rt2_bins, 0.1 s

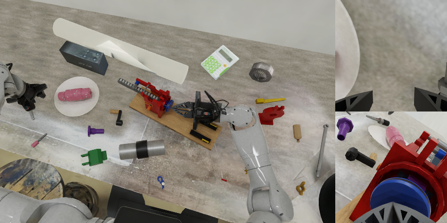R 480 23 105, 0 97 -25, 87 13 48, 0. L 398 599 85, 20 11 -97, -63 77 -4, 44. Camera 105 -29 965, 38 9 -92, 23 -97 0

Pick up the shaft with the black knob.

0 128 128 128 128 128 128 255 127 145 127 131 128 130 129
